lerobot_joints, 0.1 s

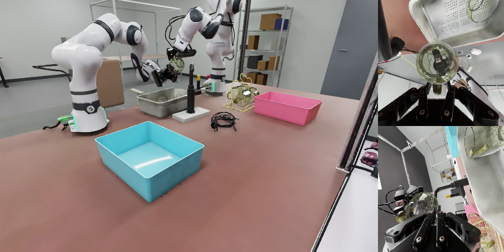R joints 107 56 12 -80 -78 51 -114, 13 55 235, 97 -16 20, 24 23 -94, 8. L joints -11 15 -65 -115 -31 92 -57, -15 48 323, -75 20 -63, -21 -98 -6, 44. Camera 990 -823 429, -64 65 -40, 71 70 1
{"right_j1.pos": 106.7, "right_j2.pos": 56.5, "right_j3.pos": 12.1, "right_j4.pos": -80.4, "right_j5.pos": -78.2, "right_j6.pos": 51.3, "right_j7.pos": -113.7, "right_grip.pos": 9, "left_j1.pos": -10.9, "left_j2.pos": 14.7, "left_j3.pos": -64.5, "left_j4.pos": -114.6, "left_j5.pos": -30.7, "left_j6.pos": 92.3, "left_j7.pos": -57.1, "left_grip.pos": 51}

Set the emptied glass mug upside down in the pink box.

{"right_j1.pos": 106.7, "right_j2.pos": 56.5, "right_j3.pos": 12.1, "right_j4.pos": -80.3, "right_j5.pos": -78.1, "right_j6.pos": 51.3, "right_j7.pos": -113.6, "right_grip.pos": 0, "left_j1.pos": -10.4, "left_j2.pos": 12.8, "left_j3.pos": -64.8, "left_j4.pos": -115.4, "left_j5.pos": -31.2, "left_j6.pos": 92.8, "left_j7.pos": -56.5, "left_grip.pos": 5}
